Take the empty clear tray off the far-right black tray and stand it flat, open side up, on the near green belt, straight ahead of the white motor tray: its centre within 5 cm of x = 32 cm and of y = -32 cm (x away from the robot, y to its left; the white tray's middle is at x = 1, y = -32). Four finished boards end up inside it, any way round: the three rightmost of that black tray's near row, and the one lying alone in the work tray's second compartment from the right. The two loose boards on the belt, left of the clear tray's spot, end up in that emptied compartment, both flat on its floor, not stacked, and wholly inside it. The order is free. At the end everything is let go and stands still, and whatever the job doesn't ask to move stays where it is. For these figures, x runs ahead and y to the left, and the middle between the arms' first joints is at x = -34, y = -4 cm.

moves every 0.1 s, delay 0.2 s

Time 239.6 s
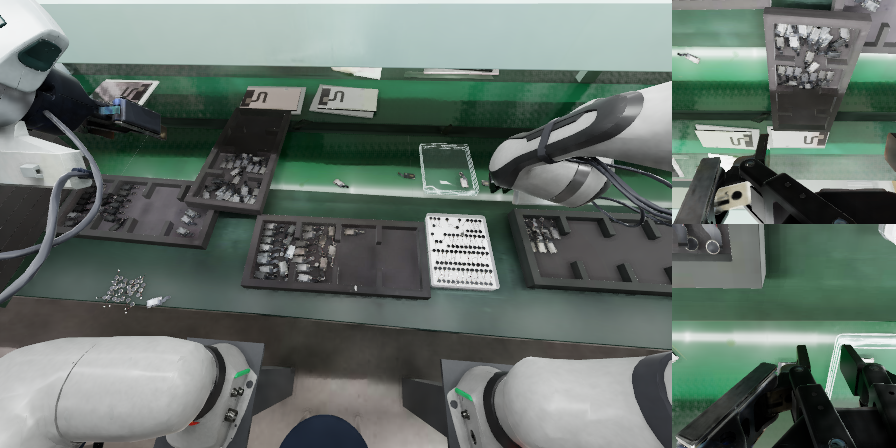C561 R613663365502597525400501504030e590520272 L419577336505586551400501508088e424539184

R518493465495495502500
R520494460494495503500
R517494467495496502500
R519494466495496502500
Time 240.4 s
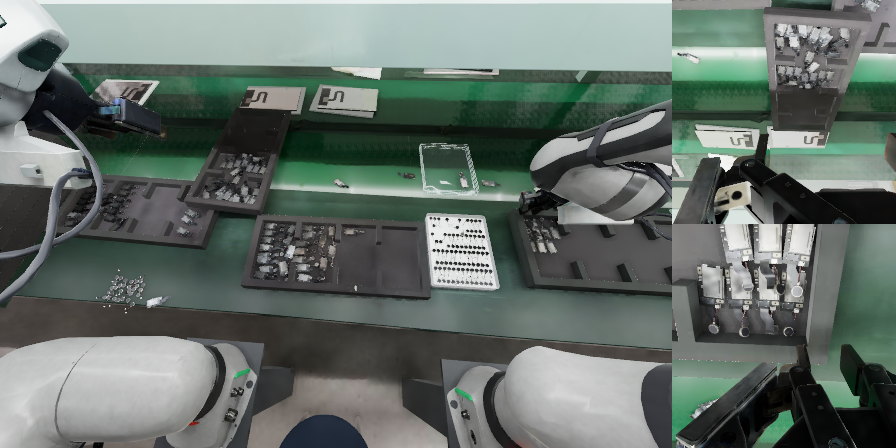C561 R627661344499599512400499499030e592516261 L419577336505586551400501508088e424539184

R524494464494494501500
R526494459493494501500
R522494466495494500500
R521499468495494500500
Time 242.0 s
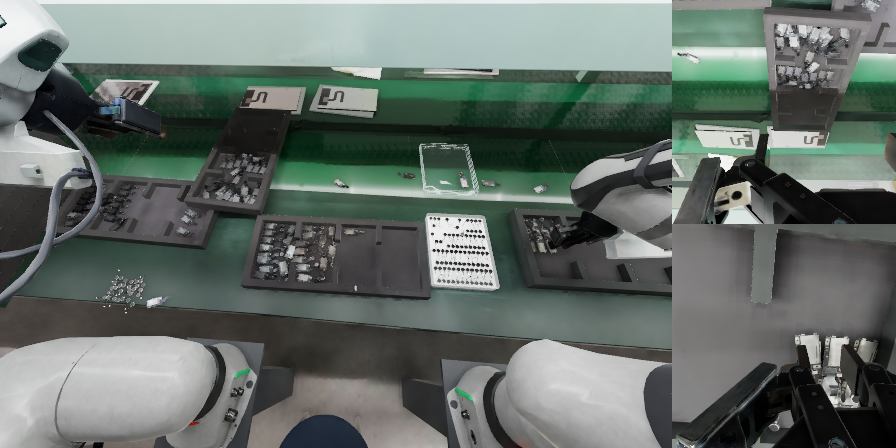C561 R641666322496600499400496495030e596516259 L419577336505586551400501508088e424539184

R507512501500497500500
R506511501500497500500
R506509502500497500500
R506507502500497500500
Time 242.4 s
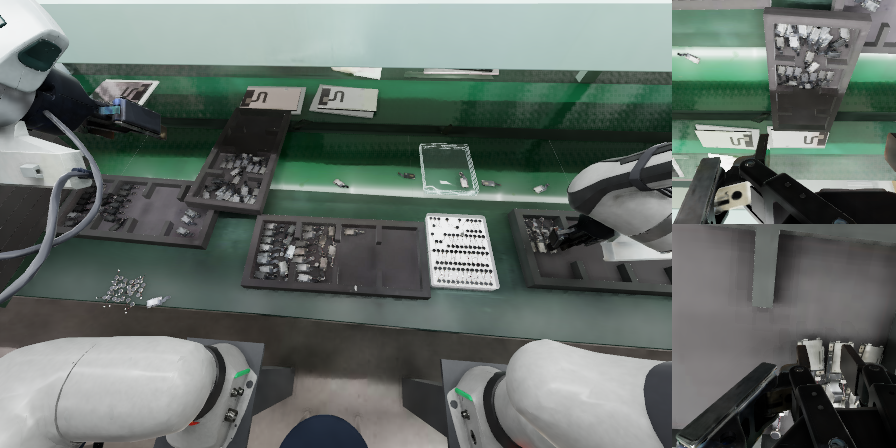C561 R641668321496600499400496495030e597517260 L419577336505586551400501508088e424539184

R506506502500497500500
R506506502500497500500
R506506502500497500500
R506506502500497500500
R506506502
R505505502
R503504503
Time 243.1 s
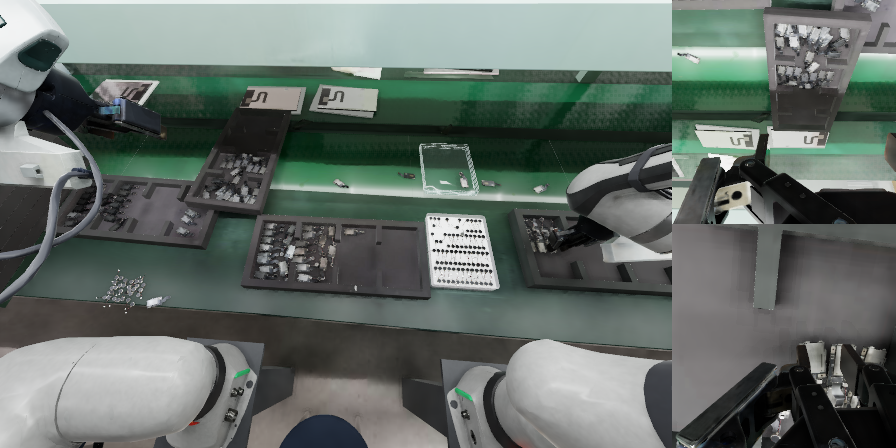C561 R642669321496600499400496493030e598517261 L419577336505586551400501508088e424539184

R501502503
R499500503
R498498502
R498498501
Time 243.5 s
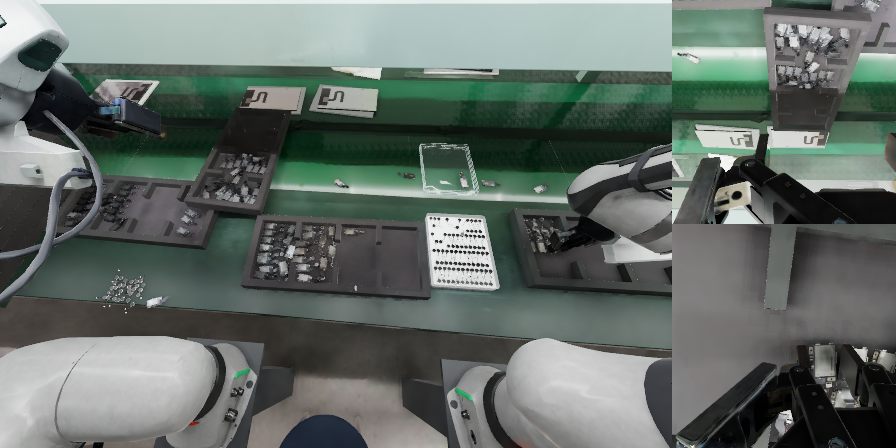C561 R643671321496600499400496492030e599518262 L419577336505586551400501508088e424539184

R498497500
R498498500
R498498500
R498498500
R498498500
R498498500
R498498500
R499498499
R499498499
R499498499
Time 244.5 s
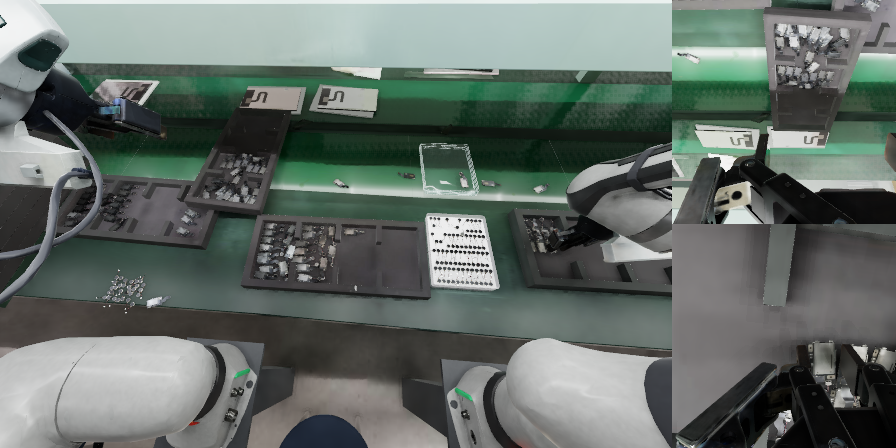C561 R643671322496600499400496492030e599518263 L419577336505586551400501508088e424539184

R499499500
R499501501
R499503501
R499504501
R499506500
R499506500
R500507500
R500506500
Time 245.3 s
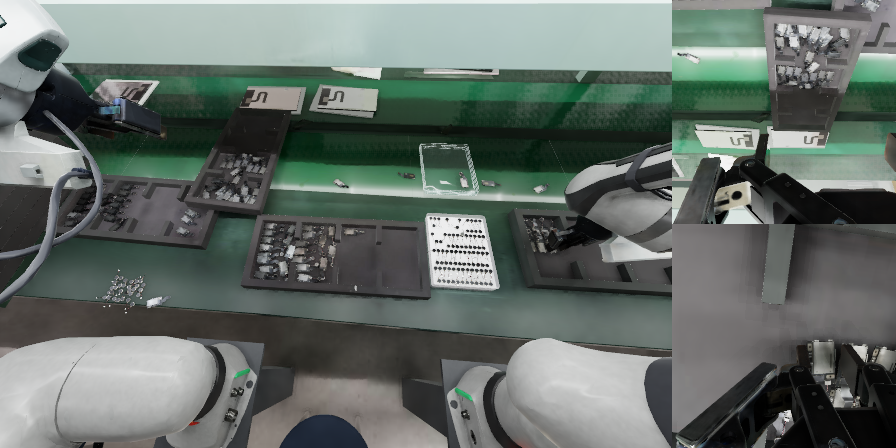C561 R643671322496600499400496491030e599519263 L419577336505586551400501508088e424539184

R500506500
R500506500
R500507500
R500508500
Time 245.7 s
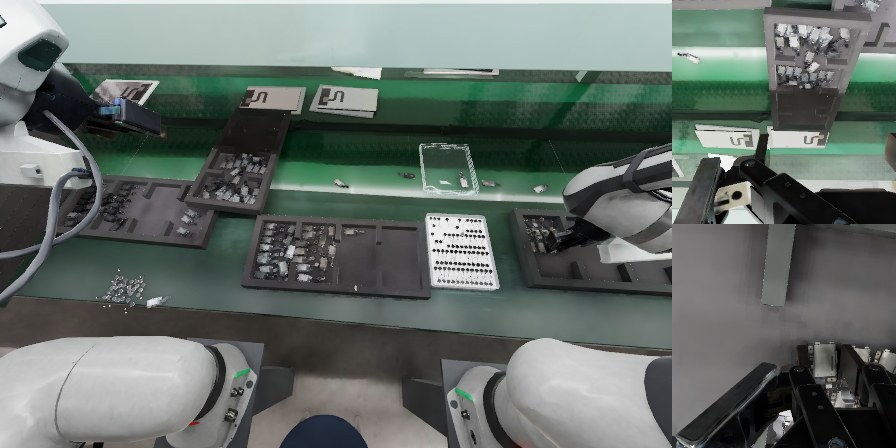C561 R643672322496600499400496491030e600519264 L419577336505586551400501508088e424539184

R500508500
R500508500
R500508500
R500508500
R500508500
R500508500
R500508500
R500508500
R502507499
R505506499
R507505499500500500500
R509504499500499500500
R510504498500497500500
R511504498500495500500
R509505498500495500500
R507505499500495500500
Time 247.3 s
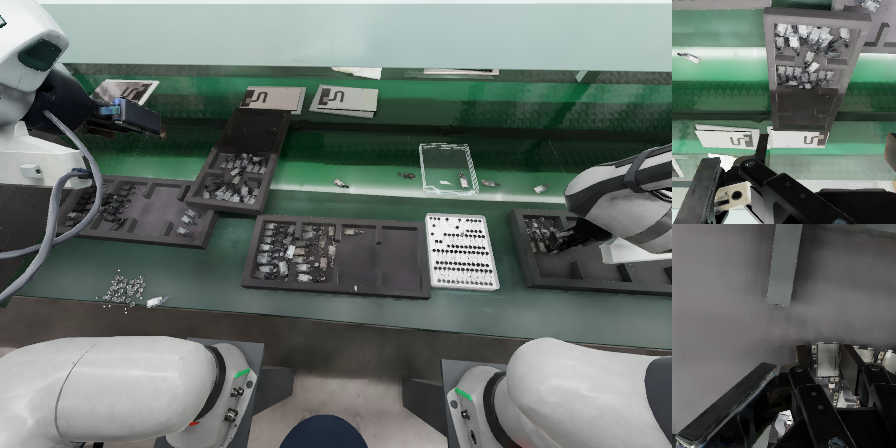C561 R644672322497600499401497489030e600519264 L419577336505586551400501508088e424539184

R503505501500496500500
R501504502500497500500
R499504502
R498504501
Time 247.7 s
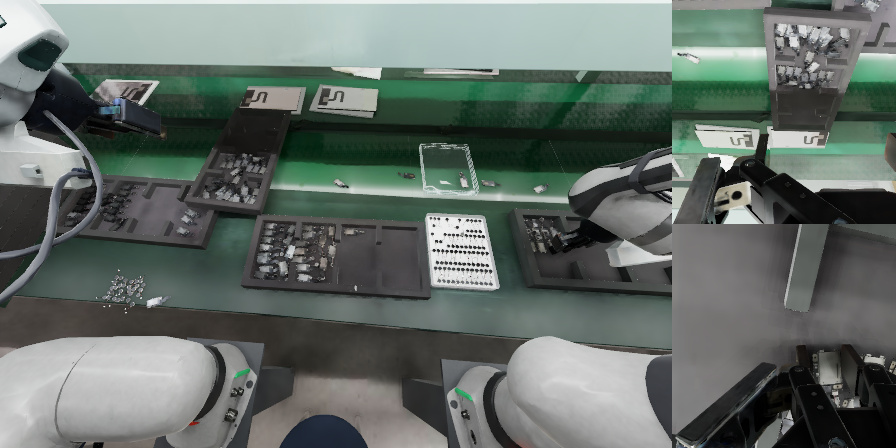C561 R646673321497600499401497485030e602520264 L419577336505586551400501508088e424539184

R498504501500499500470
R498504500499499500470
R498504500499499500471
R498504499499500501479
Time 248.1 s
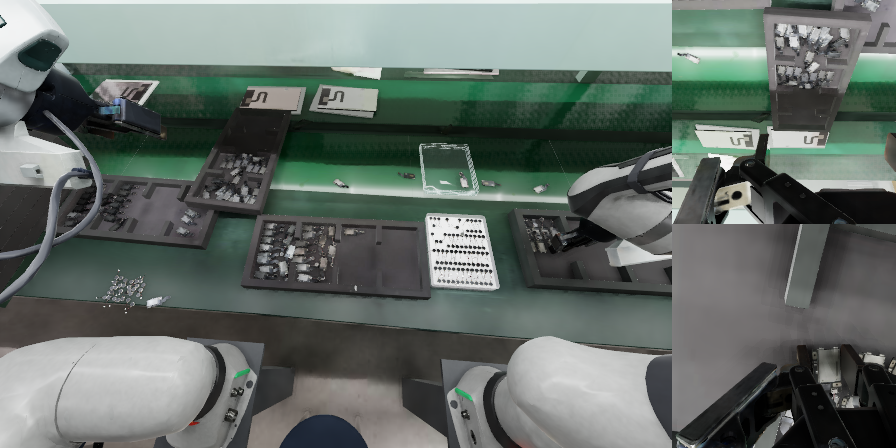C561 R646673322497600500401497484030e602520264 L419577336505586551400501508088e424539184

R498504499499500501479
R498504499499500501479
R498504499
R498504499
R498504499
R498504499
R498504499
R498504499
R498504499
R498504499
R498504499
R498504499
R498504499
R498504499
R497481499
R496458500
R491451506501501501490
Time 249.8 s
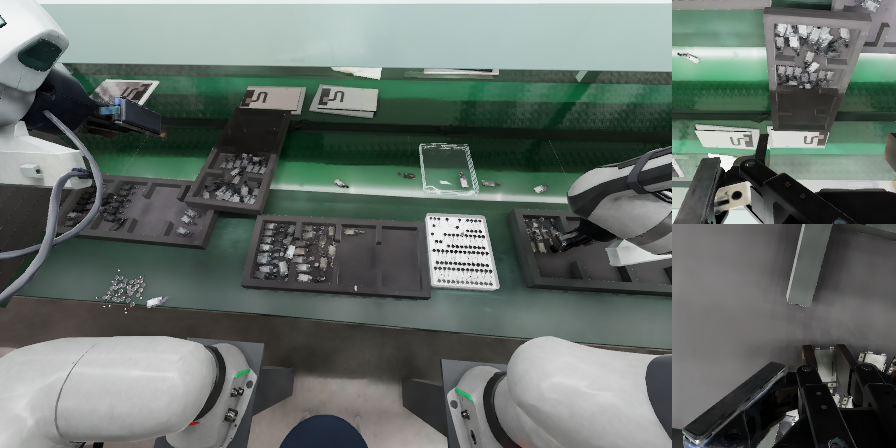C561 R646673322497600500401497483021e601519264 L419577336505586551400501508088e424539184

R486446512503502499490
R475458521505504499490
R465472527506505499490
R458485530506506500490
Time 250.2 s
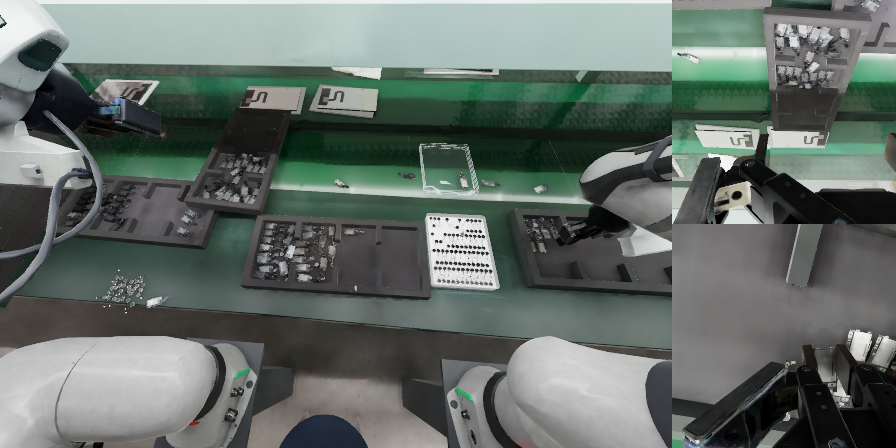C561 R646666324496600499402496482021e598517260 L419577336505586551400501508088e424539184

R465492521505506501490
R467494523506507501490
R469495526507508500490
R465496531508509500490
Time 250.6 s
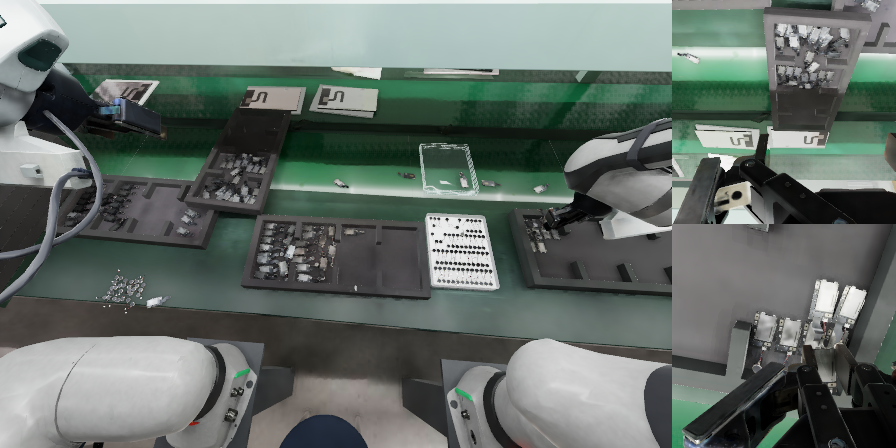C561 R636660334497600503401498483021e594516259 L419577336505586551400501508088e424539184

R471497525506507500490
R469499526506507501490
R469500528507508501490
R466500533508509501490
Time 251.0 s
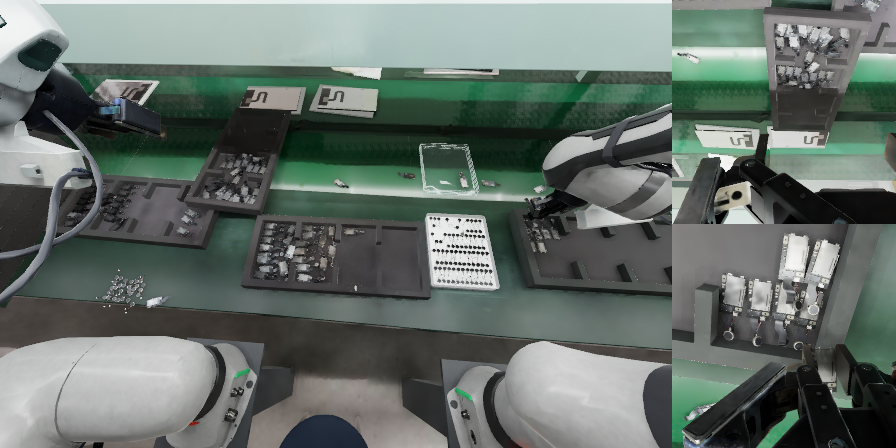C561 R628660342498600509401499487021e592516260 L419577336505586551400501508088e424539184

R472500527506507501490
R471500529506507501490
R471499532506508501490
R468499537507508501490
